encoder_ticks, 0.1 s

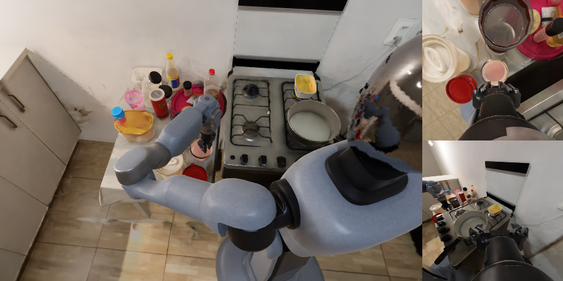R joints -142 47 111 122 54 -32 -49, 303 -458 383, 75 31 -59, 39 -92 1, 102. L joints 8 -47 52 -91 -157 6 -78, 449 165 82, 0 1 -100, 54 -84 0, 28. Camera -106 342 1113, 49 -18 -85, -33 -94 0
430,2584,3308,3433,2657,1688,1491,102,2142,1518,2639,1013,267,2112,1162,28

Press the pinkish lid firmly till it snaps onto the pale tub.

430,2584,3308,3433,2657,1688,1491,102,2155,1518,2634,979,267,2043,1160,28
